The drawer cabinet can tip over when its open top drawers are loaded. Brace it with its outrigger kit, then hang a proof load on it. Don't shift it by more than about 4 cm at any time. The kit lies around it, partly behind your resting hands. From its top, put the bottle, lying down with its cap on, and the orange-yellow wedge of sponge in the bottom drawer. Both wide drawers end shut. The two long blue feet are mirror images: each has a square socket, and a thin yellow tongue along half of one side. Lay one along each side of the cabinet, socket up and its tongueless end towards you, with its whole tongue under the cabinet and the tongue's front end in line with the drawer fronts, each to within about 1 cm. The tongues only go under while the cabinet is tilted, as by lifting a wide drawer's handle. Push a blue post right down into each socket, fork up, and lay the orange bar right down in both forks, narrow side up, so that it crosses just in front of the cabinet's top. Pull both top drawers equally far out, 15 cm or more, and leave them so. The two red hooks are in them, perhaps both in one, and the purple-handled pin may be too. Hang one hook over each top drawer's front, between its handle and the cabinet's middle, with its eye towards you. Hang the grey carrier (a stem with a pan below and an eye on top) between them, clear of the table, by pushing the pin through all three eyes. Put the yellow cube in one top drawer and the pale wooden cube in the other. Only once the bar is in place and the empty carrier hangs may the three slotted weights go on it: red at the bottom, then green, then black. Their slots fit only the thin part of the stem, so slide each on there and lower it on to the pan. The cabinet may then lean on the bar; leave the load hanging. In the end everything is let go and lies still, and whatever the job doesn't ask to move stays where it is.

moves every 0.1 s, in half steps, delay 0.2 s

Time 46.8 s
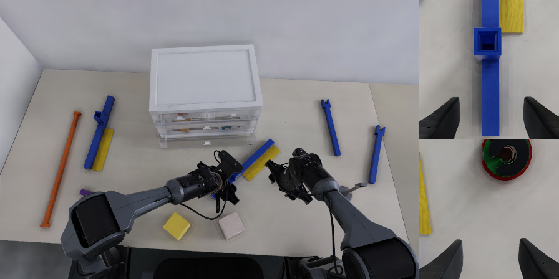C566 R559713303499600503568503427048 L513715309526593525567501426054

R529512480494498498500 L504510500
R525512480494498498500 L502508500
R523512483494498498500 L502508500
R521512481492498496500 L500508500
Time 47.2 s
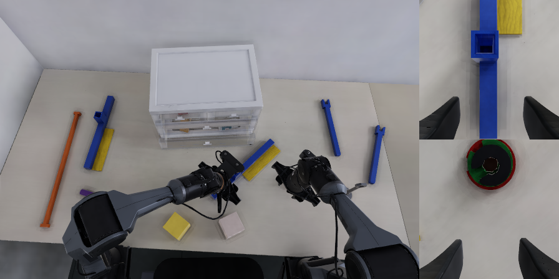C566 R563713301499600503568503427048 L514715309526593525567501426054

R519512481492498498500 L500508500
R519512481492498498500 L500508498
R513512483492498498500 L500508500
R507512486492498498500 L498510500
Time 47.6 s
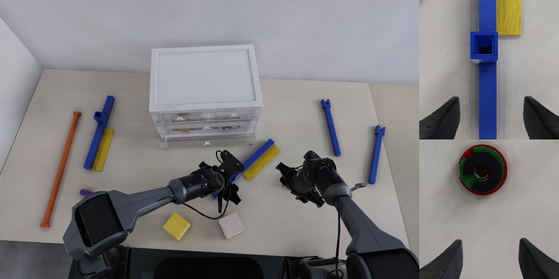C566 R566713301499600503569503427048 L514715309526593525567501426054

R503512486492500498500 L498510500
R503512486492500498500 L498510500
R503512486492500498500 L498510500
R503512486492500498500 L498508500
R503512486492500498500 L498508500
R503512486492500498500 L498506500
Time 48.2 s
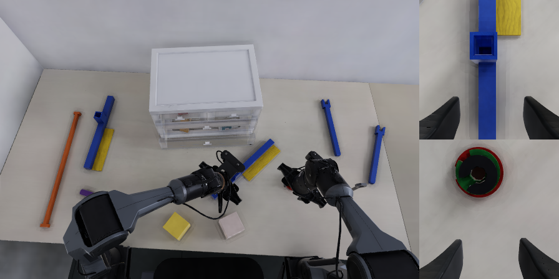C566 R567713300499600503569503428048 L514715309526593524567501426054

R501510488494500498500 L498506500
R501508490494500498500 L498506500
R502506494 L498504500
R502506494 L498504500
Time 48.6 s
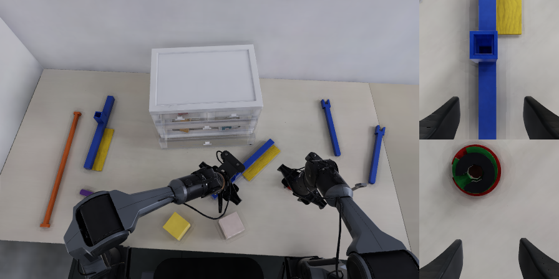C566 R567714299499600502569502427048 L514715309525594524567501426054

R502506496 L500504500
R502506496 L500504500
R502506496 L498504500
R502506496
R502506496
R502504496
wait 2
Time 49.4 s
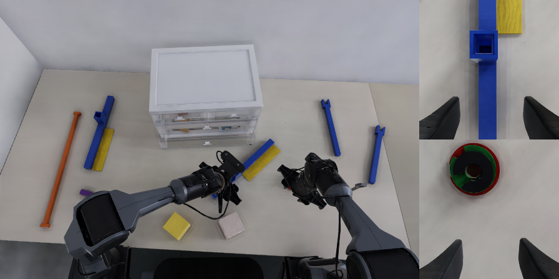C566 R567715299499600501569501427048 L514716309525594524567501426054

hold
L505522510
L511542517
L518558525
L524558531
L524550529502500494500
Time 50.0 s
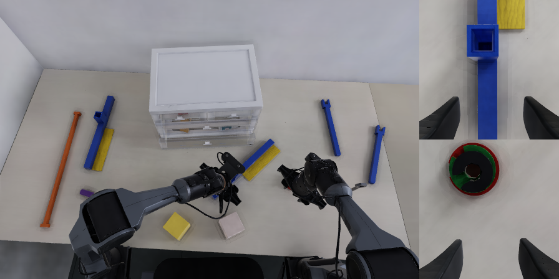C566 R567715299499600501569501428048 L514722309523595523567502425054

L522542527502500494500
L519528521502500494500
L517520517502500494500
L513508513502500494500
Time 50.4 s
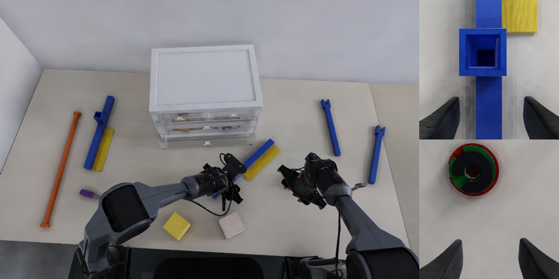C566 R567715299500600501569501428048 L517731312523595522567501426054

L509500511504500494500
L509496509504500494460
L506496508502500496460
L504496508502500496460
